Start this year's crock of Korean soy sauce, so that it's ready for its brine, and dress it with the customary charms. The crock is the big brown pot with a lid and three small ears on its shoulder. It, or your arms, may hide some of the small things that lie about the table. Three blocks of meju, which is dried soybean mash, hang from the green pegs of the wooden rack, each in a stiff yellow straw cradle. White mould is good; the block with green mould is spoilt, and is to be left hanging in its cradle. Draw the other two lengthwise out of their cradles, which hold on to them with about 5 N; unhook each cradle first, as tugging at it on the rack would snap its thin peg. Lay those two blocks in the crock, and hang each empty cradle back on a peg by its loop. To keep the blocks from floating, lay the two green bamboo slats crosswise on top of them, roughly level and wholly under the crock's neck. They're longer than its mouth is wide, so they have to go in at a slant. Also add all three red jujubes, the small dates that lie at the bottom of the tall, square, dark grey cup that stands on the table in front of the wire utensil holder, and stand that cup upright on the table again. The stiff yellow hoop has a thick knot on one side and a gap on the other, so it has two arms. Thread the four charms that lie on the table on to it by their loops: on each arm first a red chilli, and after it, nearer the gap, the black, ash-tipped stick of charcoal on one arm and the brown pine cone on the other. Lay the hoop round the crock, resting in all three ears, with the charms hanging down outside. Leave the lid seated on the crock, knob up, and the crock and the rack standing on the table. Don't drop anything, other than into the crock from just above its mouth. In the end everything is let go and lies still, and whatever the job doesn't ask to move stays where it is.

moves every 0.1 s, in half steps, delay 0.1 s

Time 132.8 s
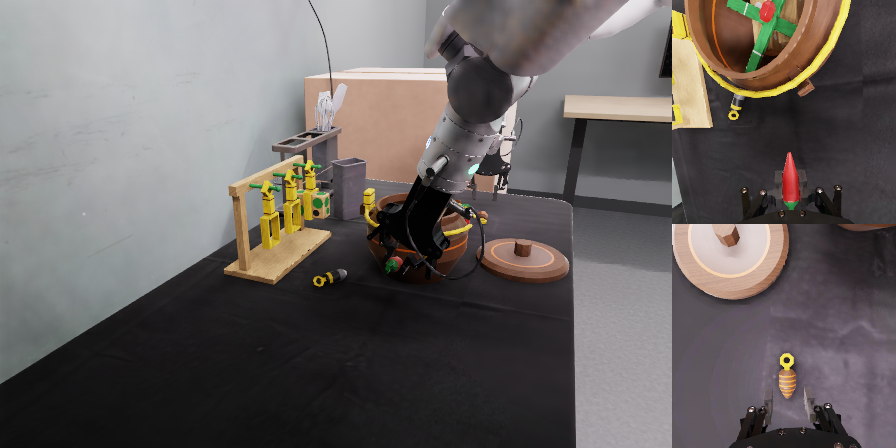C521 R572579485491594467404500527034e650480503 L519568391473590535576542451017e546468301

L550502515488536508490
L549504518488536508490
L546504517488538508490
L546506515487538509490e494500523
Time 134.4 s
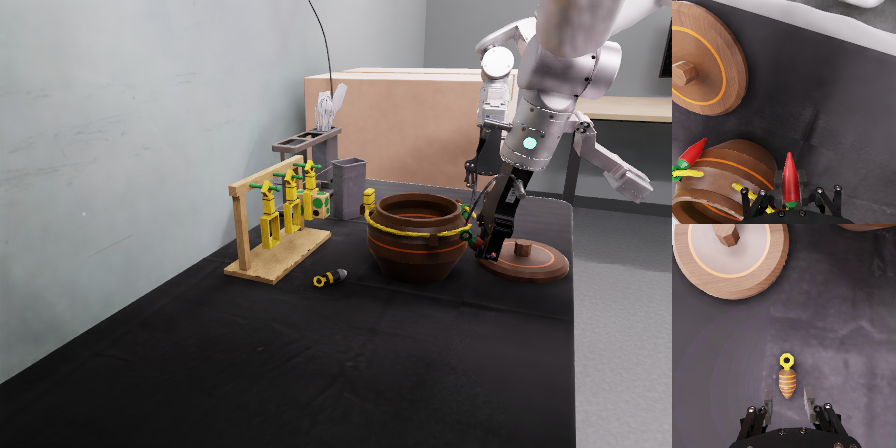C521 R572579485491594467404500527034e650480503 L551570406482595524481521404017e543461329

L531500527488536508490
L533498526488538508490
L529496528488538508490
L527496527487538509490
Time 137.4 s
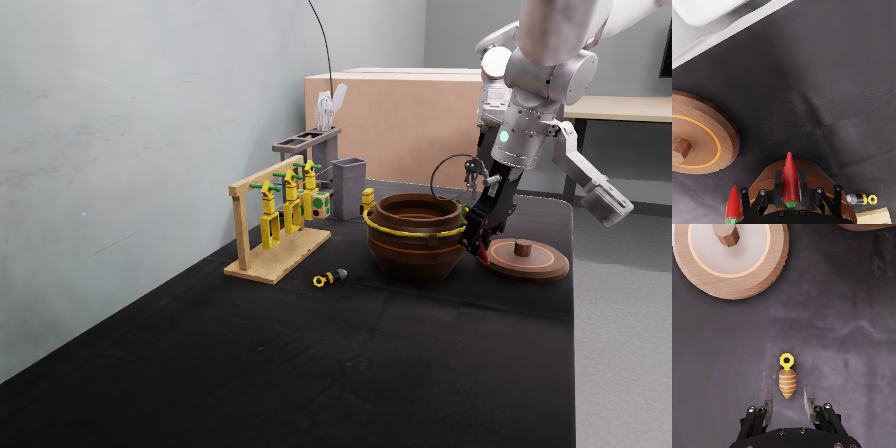C521 R572579485491594467404500527034e650480503 L551574413483597520424500435017e543465338

L482500482500522500490
L480500483500520500490e494508465
L481500485500518500490e492514466
L488500488499516498490
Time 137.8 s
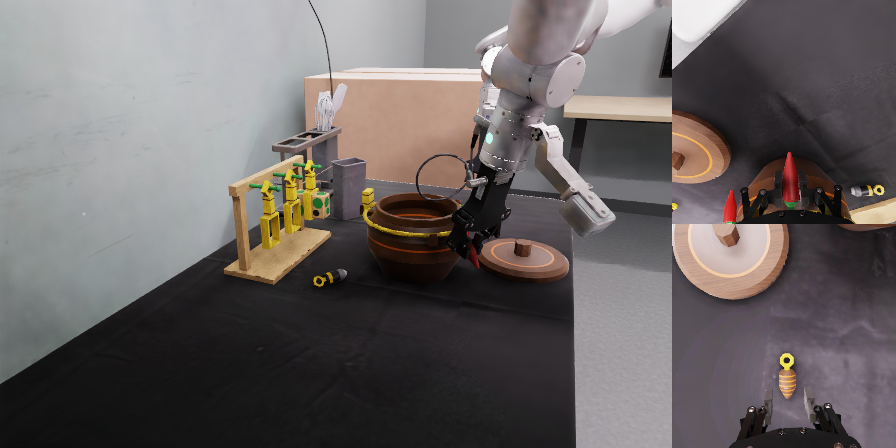C521 R572579485491594467404500527034e650480503 L547574410486597522414499449017e543465333

L489500492499514498490
L486500494500512500490
L485500492500512500490
L485500492500514500490e497512475
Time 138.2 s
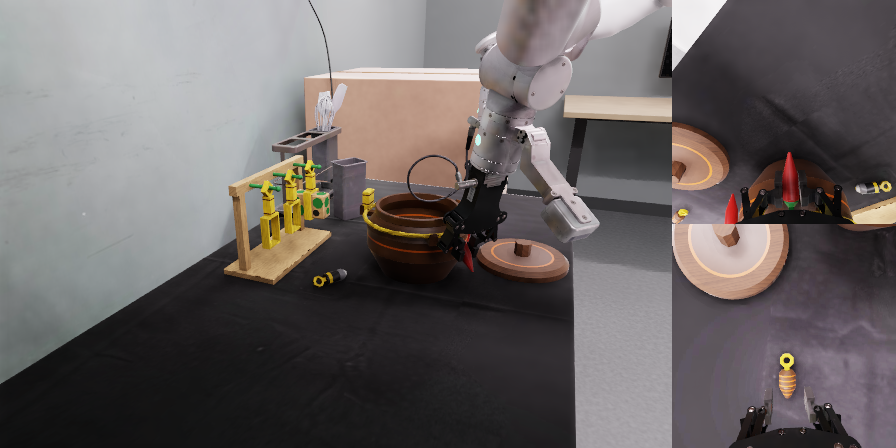C521 R572579485491594467404500527034e650480503 L545574408489597523409500458017e542466329

L488500495500508500490e497516479
hold
hold
hold
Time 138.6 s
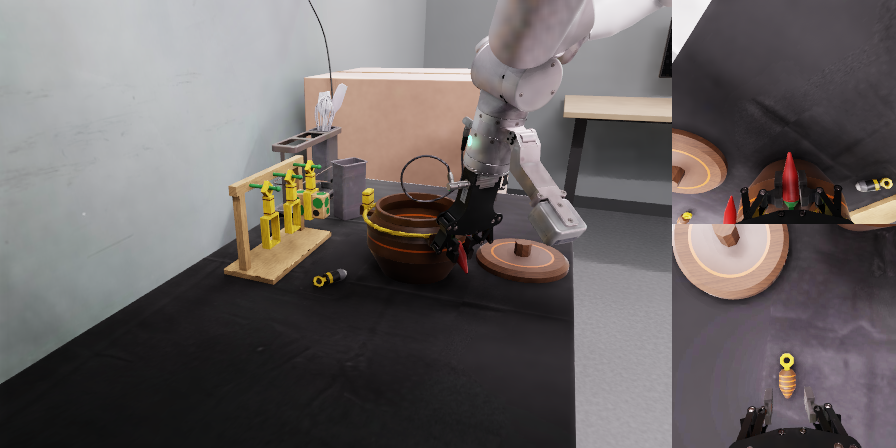C521 R572579485491594467404500527034e650480503 L544574408490597524407500463017e542467327

hold
R500500500510500497500 L500498500500500500515
R499502498519500493500 L502498499500500500514
R496500491523498493500 L502498499500500500513
R493500490524498495500 L501496497
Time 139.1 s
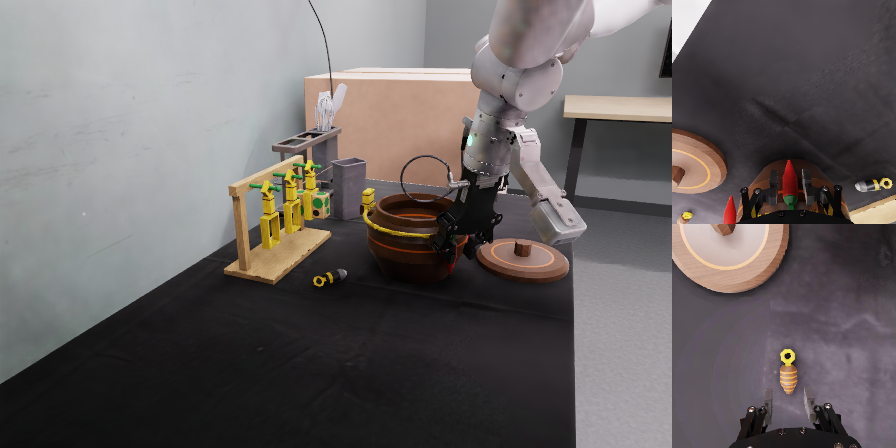C521 R573579485494597476404501528034e649479502 L544574408490597524407500463028e542467326

R496498493513498496500 L502474495
R497498495 L505454488
L500450487502488499500e505482469
L498460483503474496500e505488469
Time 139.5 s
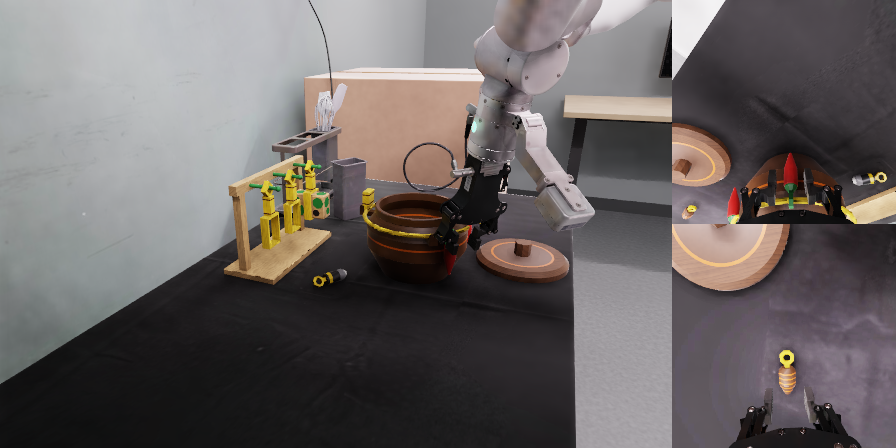C521 R572579484496599484404501528034e646478502 L544569406491597523407500462030e542465324

L497474484502466495500
L493482486501464493500
L488486490501464493500
L485488492502464495500
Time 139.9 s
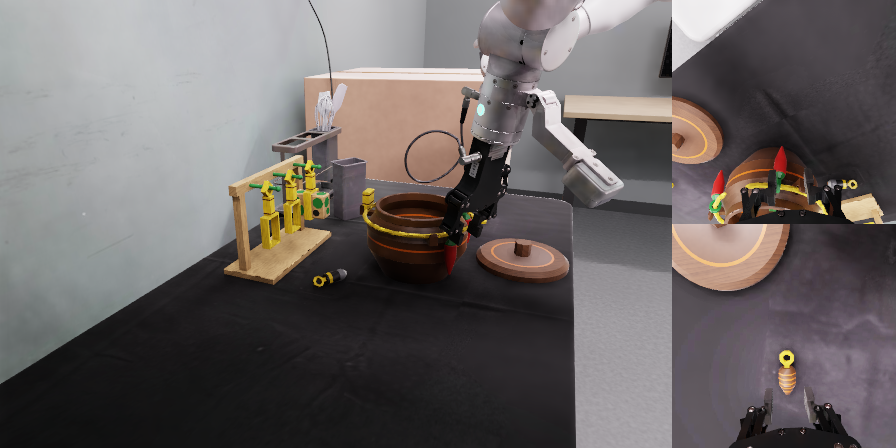C521 R572579484496599484404501528034e646478502 L543563403490597521420505440030e543463320

L478488495502464495500
L472488498502462495500
L463486503502462495500
L461486506501462493500
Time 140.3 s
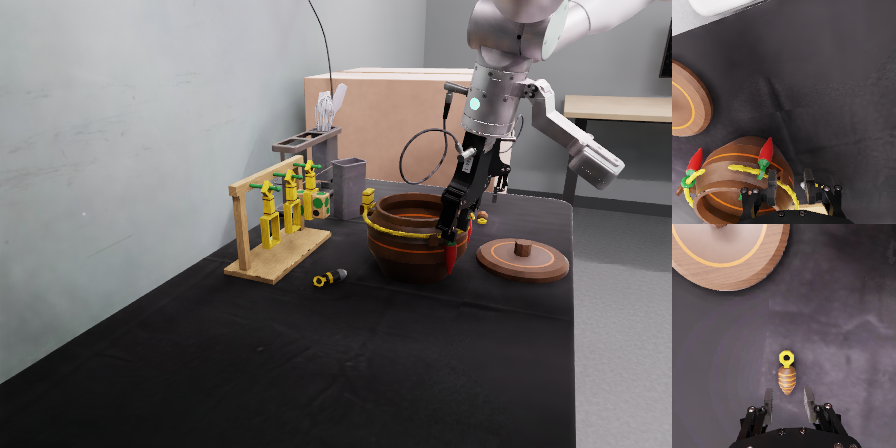C521 R572579484496599484404501527034e646478502 L539561402489597519439509421030e543462319

L454488511501462493500
L452492515500462496500
L448496517500462496500e494518519
L450498520501464493500e494522523
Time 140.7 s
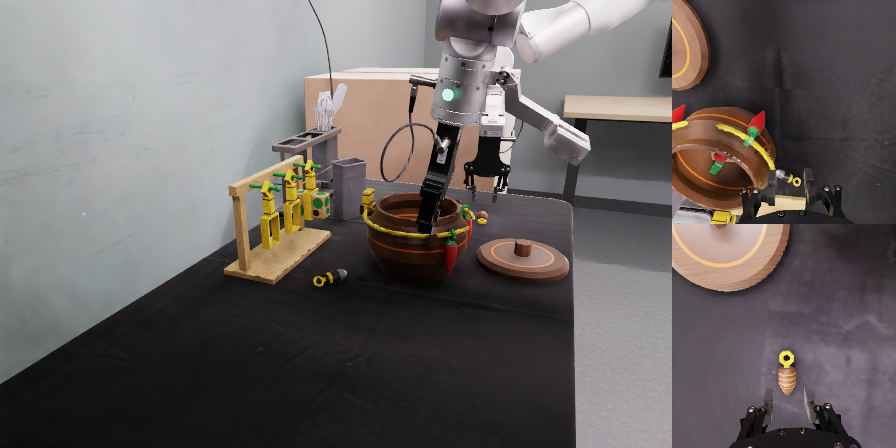C521 R572579484496599484404501527034e646478502 L530559404488598517464511407030e543463321

L449504523503462492500
L445508525501462493500
L444512526501462493500
L444516527501462493500
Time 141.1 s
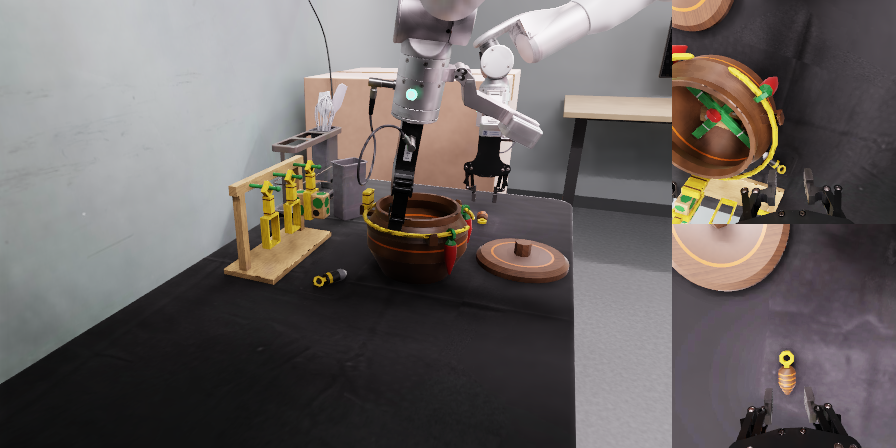C521 R572579484496599484404501527034e646478502 L519559408489598515491514401030e542467327

L450522529501462493500
L454528529499462494500
L459536529499464494500
L463542529501464493500
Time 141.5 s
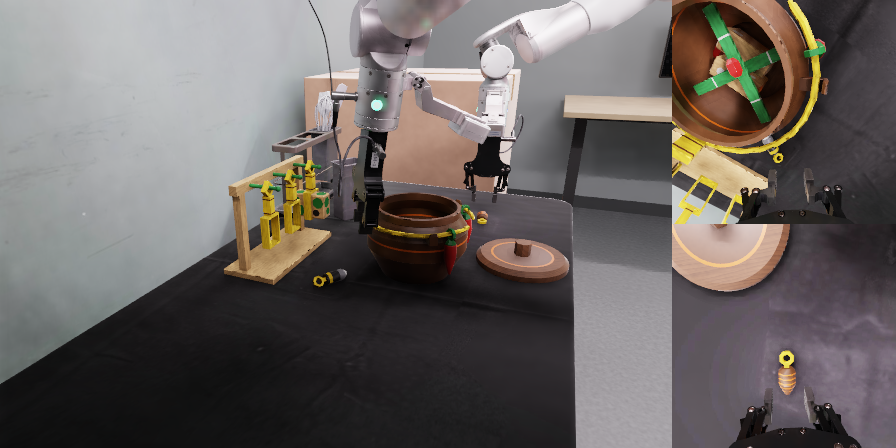C521 R572579484496599484404501527034e646478502 L508564414490599512518514403030e542473336

L471546528501464493500e510534557
L480542523501470493500e512530552
L481534516498478496500
L490520507499488498500
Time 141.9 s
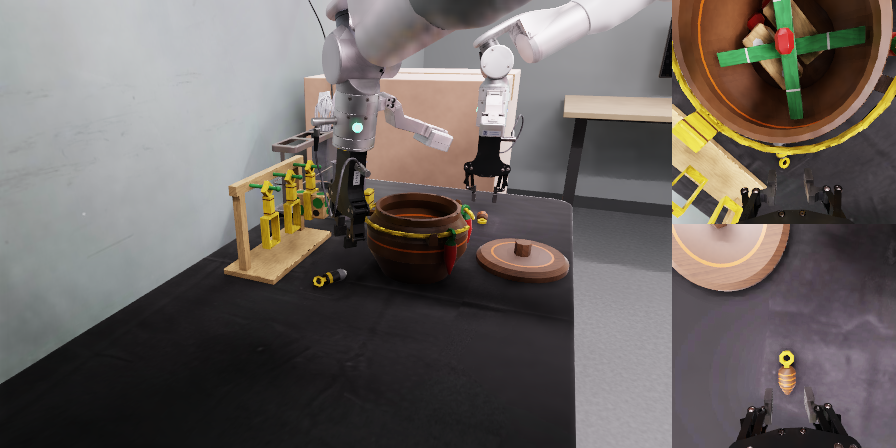C521 R572579484496599484404501527034e646478502 L502571419492599511541513410030e543480346

L495518509499490498500
L494518510501488497500
L494518510501488497500
L495516509499490498500
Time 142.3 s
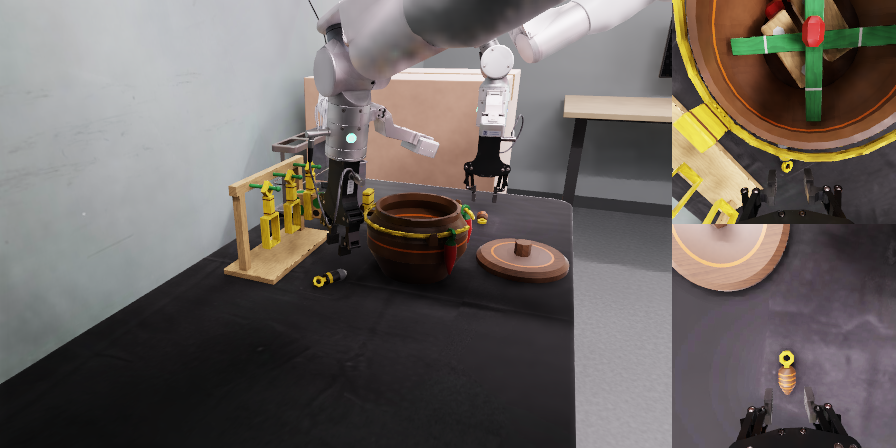C521 R572579484496599484404501527034e646478502 L500575420492599510548513413030e545484351

L497514508499490498500
L498514510501492497500
L496514506501492497500
L499512507501494497500
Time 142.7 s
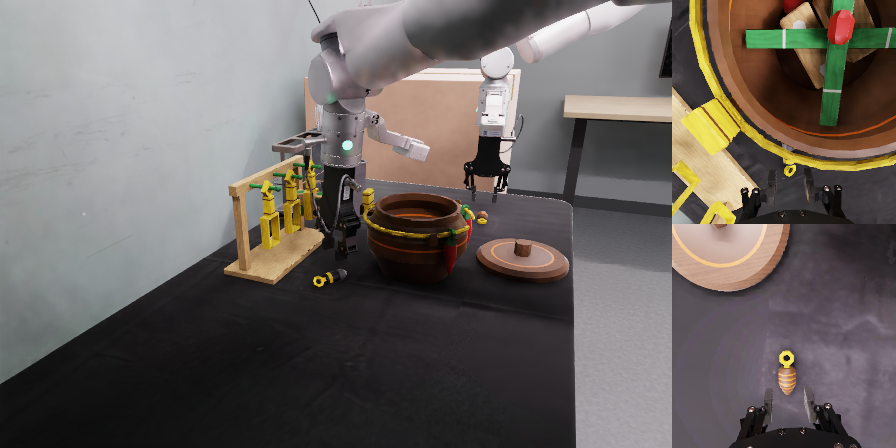C521 R572579484496599484404501527034e646478502 L499577422493599510554512417030e546487354

L500506504
L502502504
hold
L505500502
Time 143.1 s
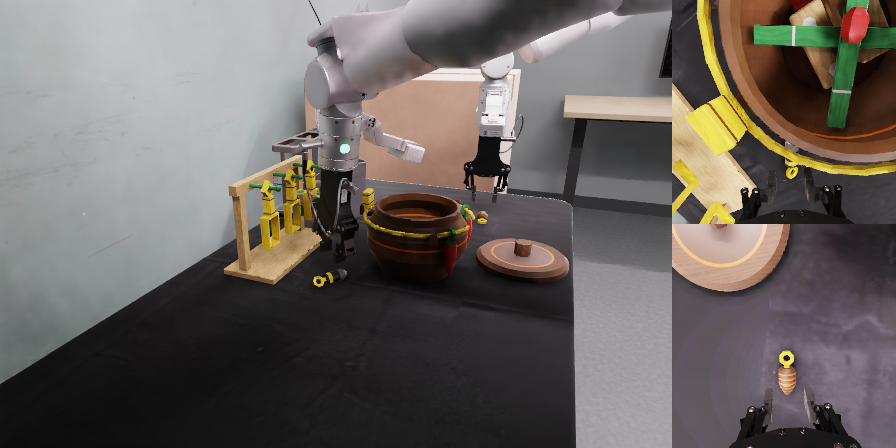C521 R572579484496599484404501527034e646478502 L498578422493599510556512418030e547488355

L504500503
hold
hold
hold
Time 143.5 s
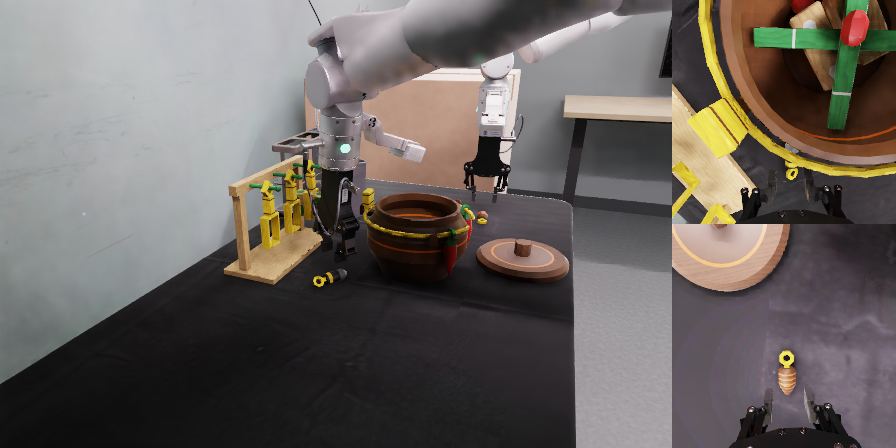C521 R572579484496599484404501527034e646478502 L498578422493599510556512418030e547488356

hold
R499514498
R499528498
R503524496
R503524496
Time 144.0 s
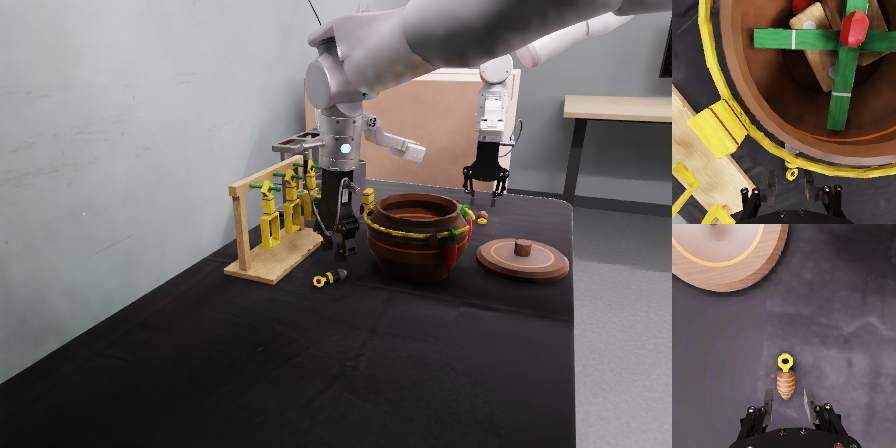C521 R572582484496599484404501527034e645479501 L499578422494599510556512418030e547488356

R499524498
R501526497
R502516499
R502512499
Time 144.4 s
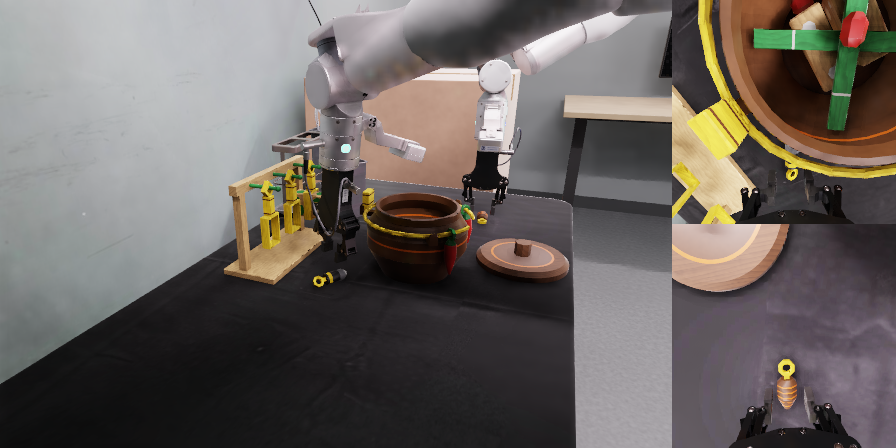C521 R572586484496599484404501527034e643480501 L499578422494599510556512418030e547488356

R500514500
R501518497
R501518497
R501516497
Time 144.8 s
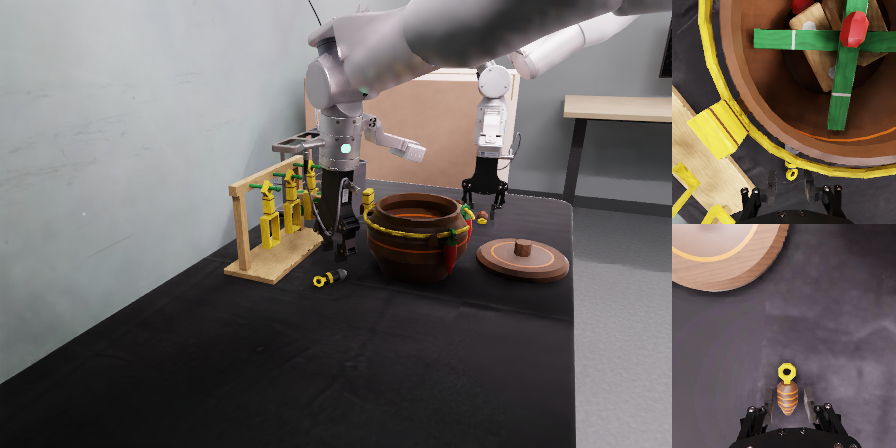C521 R572589484496599484404501527034e643481501 L499578422494599510556512418030e547488356

R502510499500500500466
R502506499500500500466
R500502500500500500478
R500502500500500500480
